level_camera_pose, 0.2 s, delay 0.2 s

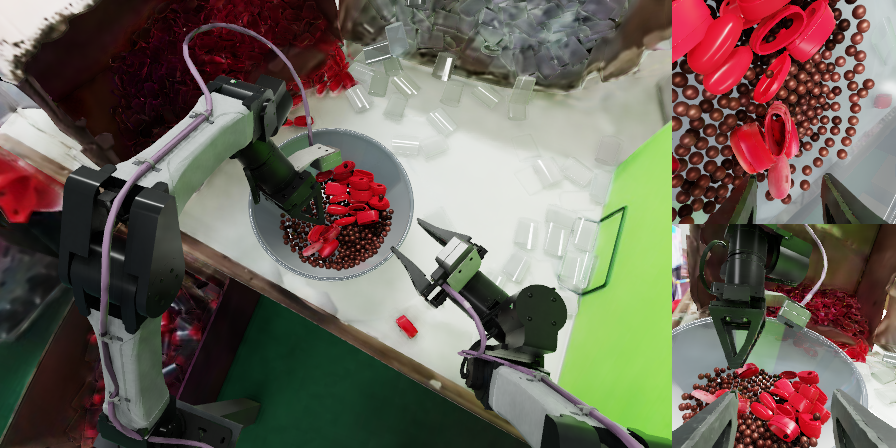R 103 584 190, -72 2 70, 68 -21 70, 49. L -45 669 263, 50 80 -34, 56 -59 -58, 33. Camera 752, -1 94 34, 100 1 0
R526646298428502570568479570049 L489667316550580466556441442033

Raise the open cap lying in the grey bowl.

R526646298428502570568479570050 L490668316549579464555440442033
